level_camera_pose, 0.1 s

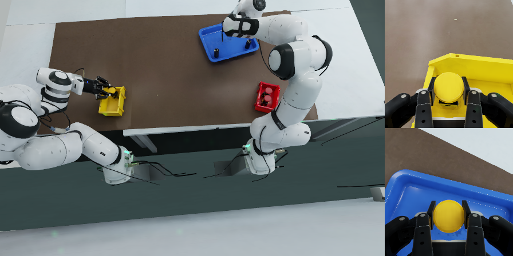R 201 1015 991, -30 82 48, 84 -1 54, 40. L -453 1069 558, 75 66 9, 12 1 -99, 40. Camera 1138, 0 95 30, 100 0 0
R550754498470582548584499554040 L387767390575566509512501401040

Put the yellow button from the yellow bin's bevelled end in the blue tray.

R559760507470583547584500554001 L386767390575566509512500401000
